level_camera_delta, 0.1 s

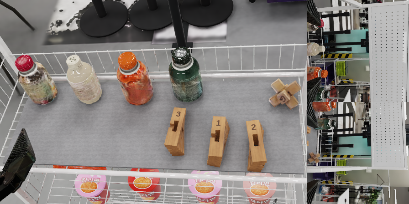R 104 493 211, 4 6 100, 100 0 -4, 94. L -337 482 361, 25 4 97, 97 2 -25, 94. Camera 733, -16 79 59, 98 19 0

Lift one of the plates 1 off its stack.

R495507511495501501461
